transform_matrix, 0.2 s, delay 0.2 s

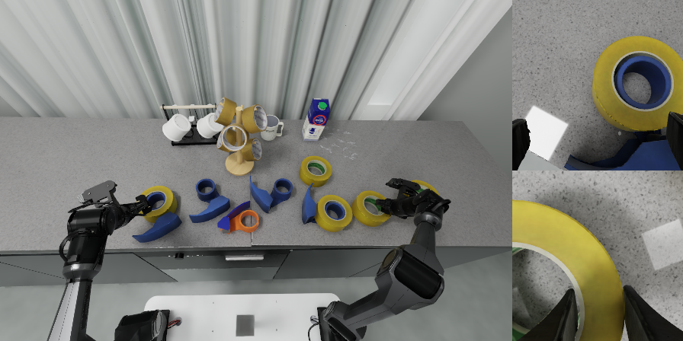R 342 -532 49, 33 -11 -94, -33 -94 -1, 28. L 282 358 154, 51 22 -83, 50 -87 8, 99. Camera 0 1 783, 57 -5 -82, -2 -100 4
right matrix: 0.884 -0.330 0.330 0.342 -0.312 -0.944 -0.108 -0.532 0.347 -0.008 -0.938 0.049; gripper: 0.028
left matrix: 0.704 0.495 0.508 0.282 0.452 -0.865 0.217 0.358 0.547 0.077 -0.833 0.154; gripper: 0.099

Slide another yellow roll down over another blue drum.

right matrix: 0.848 -0.337 0.409 0.354 -0.300 -0.941 -0.153 -0.536 0.437 0.007 -0.900 0.105; gripper: 0.012
left matrix: 0.705 0.496 0.508 0.282 0.452 -0.865 0.217 0.358 0.547 0.077 -0.834 0.154
